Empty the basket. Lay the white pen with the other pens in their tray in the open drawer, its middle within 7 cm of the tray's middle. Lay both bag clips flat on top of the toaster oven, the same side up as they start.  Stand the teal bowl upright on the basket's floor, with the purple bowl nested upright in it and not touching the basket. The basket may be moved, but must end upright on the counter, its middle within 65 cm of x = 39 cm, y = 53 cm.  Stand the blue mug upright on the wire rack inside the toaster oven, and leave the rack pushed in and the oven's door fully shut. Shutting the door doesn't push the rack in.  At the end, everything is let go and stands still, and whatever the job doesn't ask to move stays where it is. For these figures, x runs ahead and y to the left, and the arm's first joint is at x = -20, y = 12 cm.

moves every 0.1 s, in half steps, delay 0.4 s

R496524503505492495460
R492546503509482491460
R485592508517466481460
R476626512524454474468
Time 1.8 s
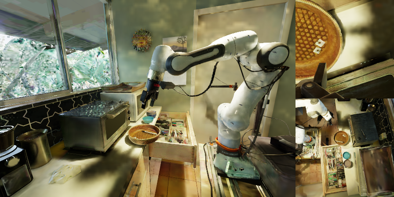C513 R495557416472596505446488417088e632490397

R471654519530444469477
R467670521531438467487
R470660525530438469500
R472646529528442469500
R478618528523450476500
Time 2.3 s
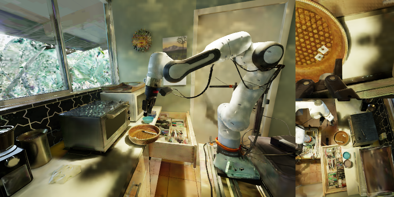C513 R495570417480598509459500409052e626489399

R482596527519458479500
R483566523514468486500
R485544521511476490500
R484520515507484495500
R484504513506490499500
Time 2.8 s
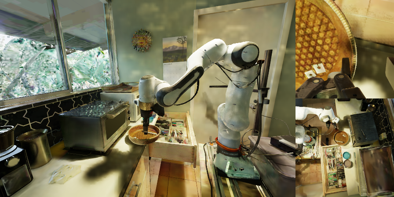C513 R492599421495597522494522403043e606488404

R483494509504492501500
R483490509502494502500
R485490506
R485492508
R489494506
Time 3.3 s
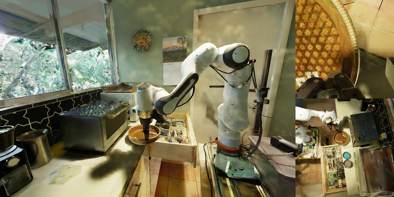C513 R492607423499596526506526404043e599489407

R492498503
R496500501
hold
hold
hold
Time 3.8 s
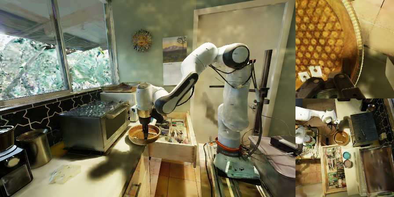C513 R490606424498596527508527404043e599489407

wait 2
R499520506
R500542512
R501558516
R503568518
R504562515
R506552511
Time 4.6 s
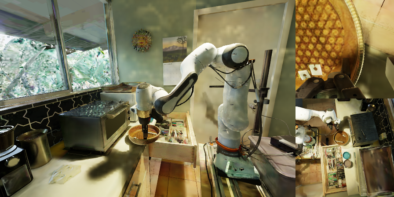C513 R490607425497596527509527404043e598489407

R507532507
R509518505
R511506502
R511502502
R511500502
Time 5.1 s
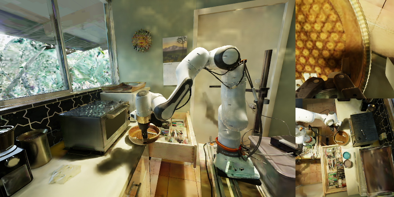C513 R489617427498596527510527404043e592491410

R511500502
R511500502
R510500500
R508498499
R506494497
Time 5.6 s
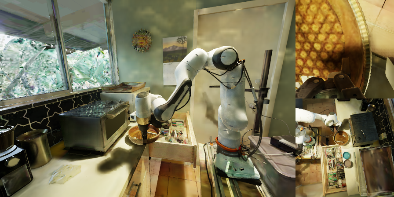C513 R488618428498596527510527404043e590491411

R504494497
R502494500
hold
hold
hold
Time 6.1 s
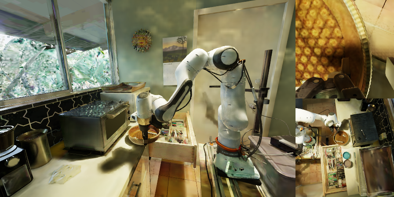C513 R490619428498596527508527404043e591491411

hold
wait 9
R498502498500500498460
R498504498500500498460
R498502498500500498460
R498502498500500500468
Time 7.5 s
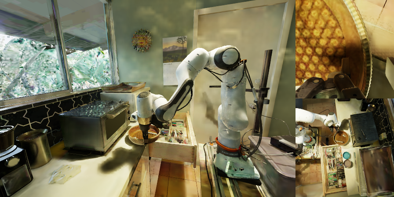C513 R490618428497596527508527404043e592491410

R498500500500500500478
R498498500500500500488
R498498500500500500492
R498498500500500500492
R498498500500500500492
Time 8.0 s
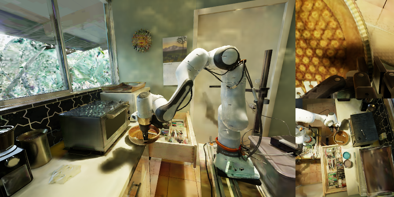C513 R490618428498596527508527404010e591491410

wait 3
R496484490
R495470481
R496468452500492500492
R501470427500486498492
R506476394500476498492
R511480375500470498492
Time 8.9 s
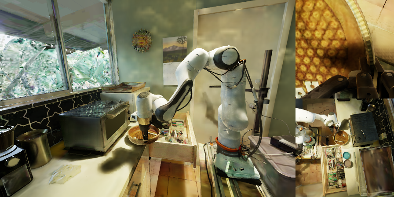C513 R489618428497596527508527404008e591491410

R511482363500468498492
R515484362500466498492
R515484364500466498492
R513484366502466500492
R507484367502466500492
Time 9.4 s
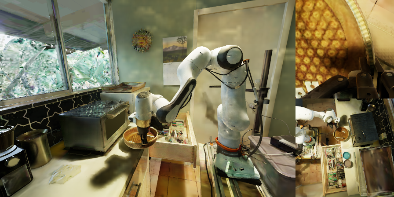C513 R487616412494596526520527406008e592491408

R503486366502466500492
R487490368502464498492
R472496371502462498492
R445500381504460497492
R425506386504460497492
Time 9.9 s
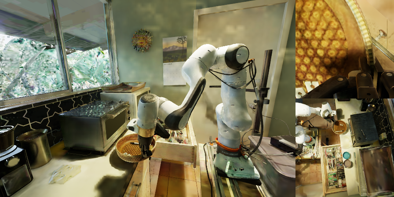C513 R488615384488596524540527412008e592491403

R413508400502462498492
R409510409502466498492
R417510424502470498492
R427508435502474500492
R446512452502482500492
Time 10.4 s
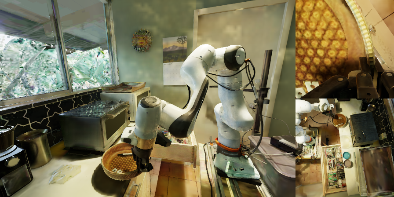C513 R482613360482596520560527425008e584494401

R460516466504486499492
R475518482504492499492
R484520490504494501492
R491512495
R493506497
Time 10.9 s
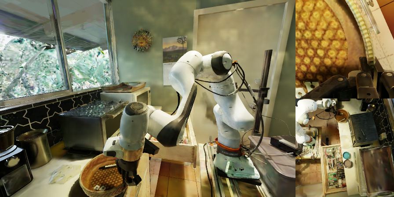C513 R470616347480597516571526435008e571501400

R495502497
R498500498
R498500498
hold
hold
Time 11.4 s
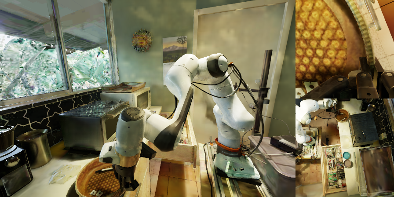C513 R468619346480597517573526437008e567504399

hold
R498500500500502500534
R498500500500502500534
R498500500500502500533
R502502500500502500524
R502502502500500500515
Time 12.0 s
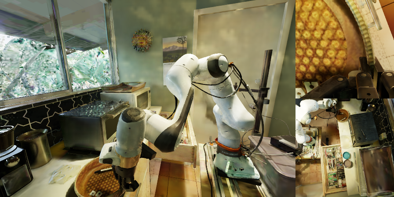C513 R468619345479596517574527438008e567504399

R502502502500500500506
hold
hold
R508480497
R511458492
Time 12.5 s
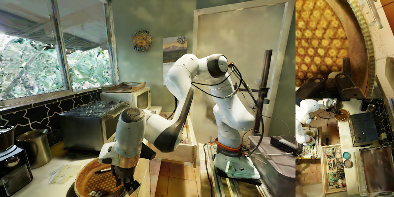C513 R467619345479596517573527438042e567504399

R513440492
R515424490
R513432492497508496500
R508446497495514495500
R490464504491530493500
R475478510487546492500
R452488516483566493500
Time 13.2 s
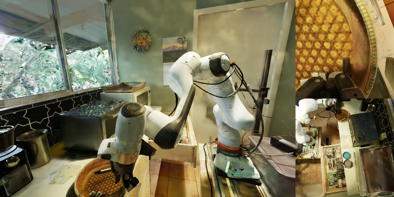C513 R467613345477596519572529437042e569503399

R430498519478580491500
R416506517474588490500
R407510515474592490500
R409510510474588490500
R412508506474584492500
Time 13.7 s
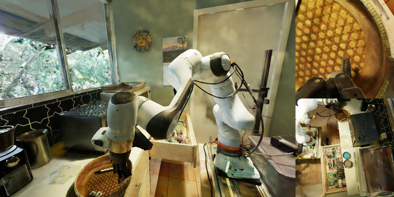C513 R463605348483596520554526420042e568503399

R423506500476576492500
R433504498479568493500
R448506492481554493500
R460508488483546495500
R470518489487532494500
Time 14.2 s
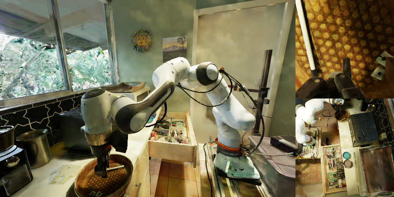C513 R448606355495599515504515401042e556513398

R474526490489520496500
R480532489489510496500
R486534488491506497500
R490522487491504497500
R492508487492504499500
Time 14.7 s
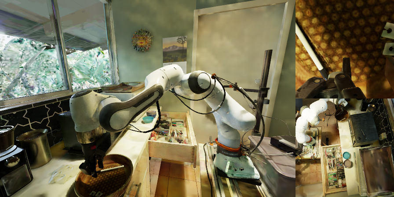C513 R440609357500600509474509404042e549522397

R492498487492502499500
R492494487492502501500
R492494489492502501500
R494496491492502499500
R493498493492502499500
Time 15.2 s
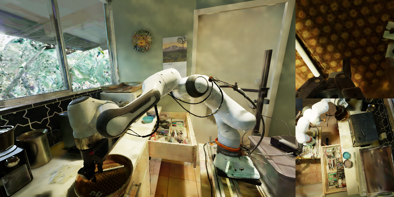C513 R439614357502600509471509405042e547526397

R493500495
R495502497
R497502496
hold
hold
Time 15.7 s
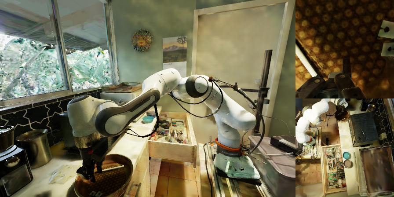C513 R438613356502600506469506405042e547526397

hold
hold
hold
hold
R500506498
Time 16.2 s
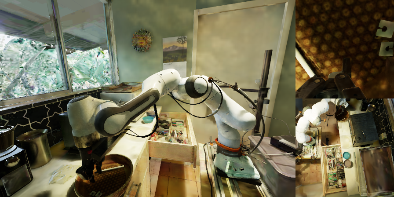C513 R438613356502600505470505405042e546527397

R499512496
R499514494
R499518494
R499520494
R497518496
R498518498
R498518500
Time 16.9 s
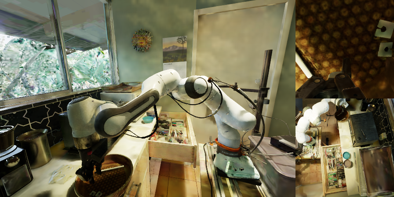C513 R438614355502600504470505405042e546527397

R498516502
R498518502
R500518502
R500518502
R501520504
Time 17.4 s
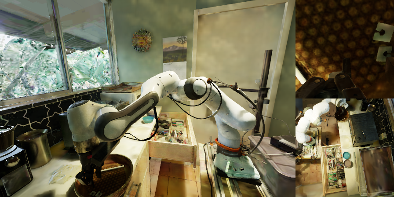C513 R437618354502600504471504405042e545529396

R503520504
R503520504
R503520504
R505520505
R505520505
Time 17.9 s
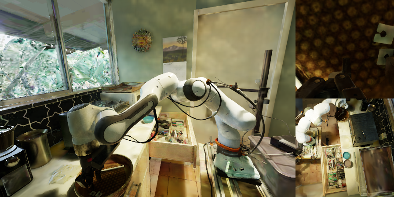C513 R437621354502600503471504404042e544530396

R505520505
R505520505
R505520507
R507522507
R507528507
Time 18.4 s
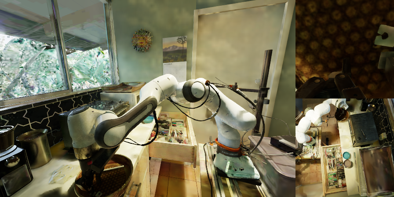C513 R437625354503600503471503404042e544531396

R500500500500500500500
hold
hold
hold
hold
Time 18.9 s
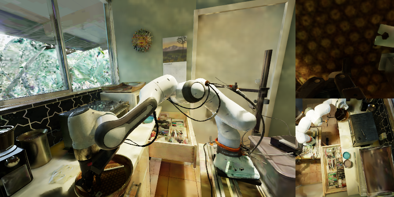C513 R436625354502600503470503405042e543532396

R505506505502500500500
R508512511506500501500
R509510519
R511510529
R510510537
R511510545
R514510552
R519510556
R521510555
R525508553
R525500543
R525492532
R523484521
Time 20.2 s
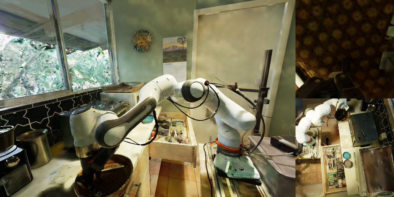C513 R435625358501600503470503405042e544531398

R522476513
R517466495500500500500
R513460480498500500500
R509456466496500501500
R505456455494498501500
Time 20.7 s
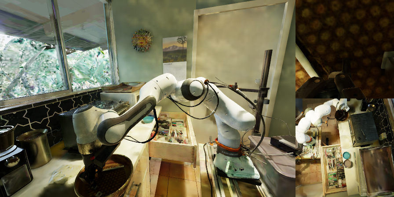C513 R435625362501600503470503405042e544530399

R507466467
R509476480
R514486496
R514490502
R514490502
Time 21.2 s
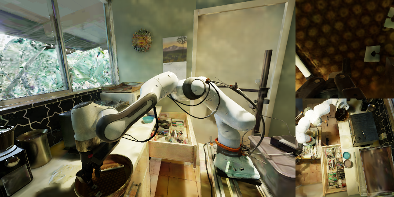C513 R434620357498600501471500404042e545528399

R514490502
R514490502
R512490502
R509492503
R505496503
R503500504
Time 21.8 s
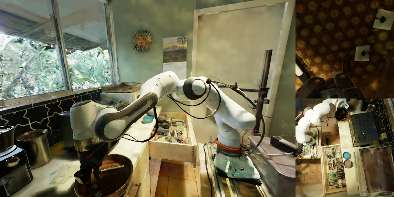C513 R434619355498600500471499404042e545528398

R502502502
R502504502
R502504500
R502504500
R502504500
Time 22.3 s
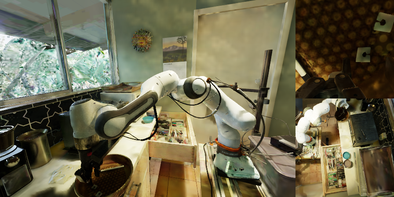C513 R435617356500600500471500404042e545528398

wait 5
R498504498
R497510496500496500500
R497514494
R495518497
R493522497
R491524497
R489528498
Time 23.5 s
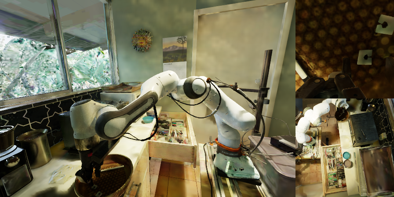C513 R436618356500600500471500404042e545528398

R487530496
R485530496499496504500
R484530499499496504500
R484530499499496504500
R484528499499496504500
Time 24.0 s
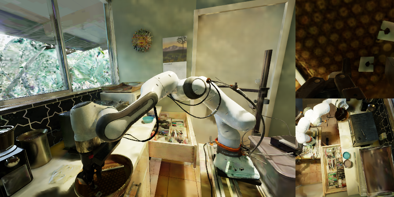C513 R437620355502600500471501404042e545528398

R484528499501496504500
R484528499501496506500
R482528499501496506500
R482528501501496506500
R482530503501496506500
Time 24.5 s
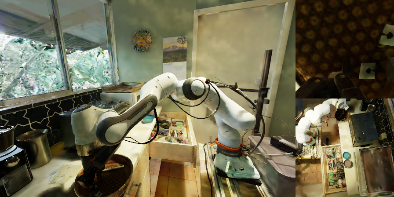C513 R437624355502600500471501404042e545529398

R482530503501496506500
R500500500500500500500
hold
hold
hold
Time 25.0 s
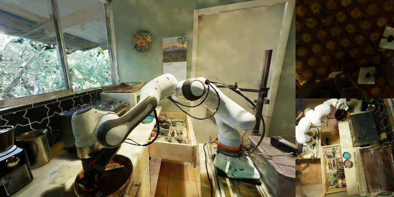C513 R437626355502600499472500404042e544530398

R486486502500498502500
R475472506503496504500
R475472506503496504500
R479478505503496504500
R485488504
R488494504
R490496504
R490496504
R490498504
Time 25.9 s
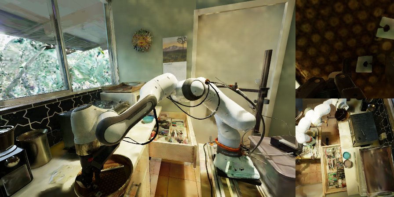C513 R435623355500600499471499404042e544530398

R492500501
R492504501
R494506501
R494508501
R496506501
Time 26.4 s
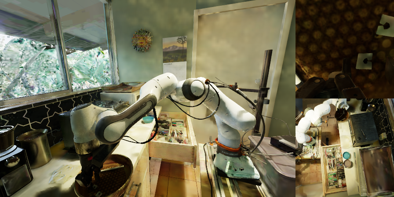C513 R435622355500600499473499404042e544530398

R496504503
hold
hold
hold
hold
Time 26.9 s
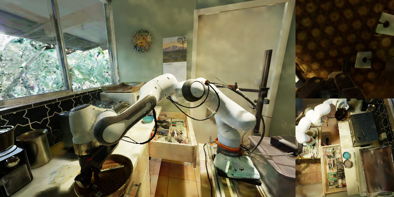C513 R434623355500600500473500404042e544531397

R502504500
R502510500
R502512500
R502518500
R502520500
R500518498
R500520498
R498520498
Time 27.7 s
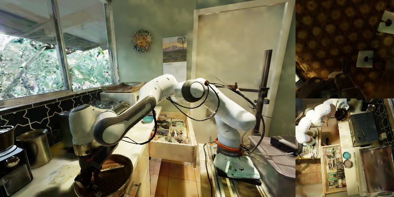C513 R434623355500600500473500404042e543532397

R496518499
R495522497
R500500500500500500500
hold
hold
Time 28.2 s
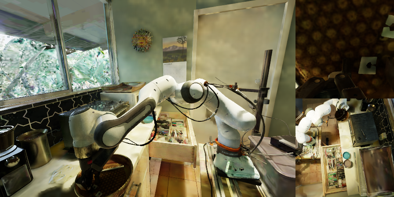C513 R434626356501600501474501404042e543533397

hold
R500500500500500500460
R500500500500500500460
R500502500500500500460
R502504500500500500470
R502504502500500500479
R502504502500500500480
R502504502500500500480
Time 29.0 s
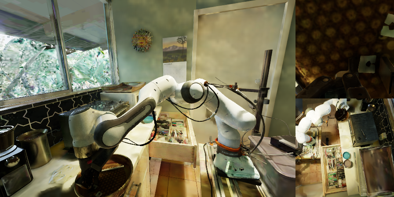C513 R434626355501600501474501404025e543532397

R502504502
R502504502
R502504502
R502504502
R502484502
R502466502
R502436502
R502408500501498504490
R505362505501496508490
R510330511500494512490
R522310535500492514490
R536306559500492514490
